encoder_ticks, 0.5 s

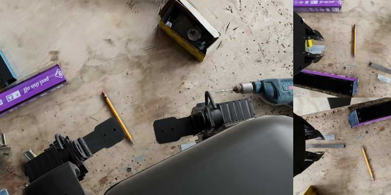R joints 25 -20 38 -121 80 55 81, 190 -131 25, 2 9 -100, 97 -23 0, 43. L joints -10 41 -70 -124 -58 80 -77, 247 162 51, 6 1 -100, -99 -11 -6, 45. Camera 162 20 898, 17 -8 -98, -41 -91 0
2329,1818,2484,668,2954,2673,2975,43,1935,2516,1247,634,1385,2960,1171,45

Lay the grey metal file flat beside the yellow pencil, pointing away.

2316,1808,2502,683,2929,2693,2948,0,1935,2516,1247,634,1385,2960,1171,46
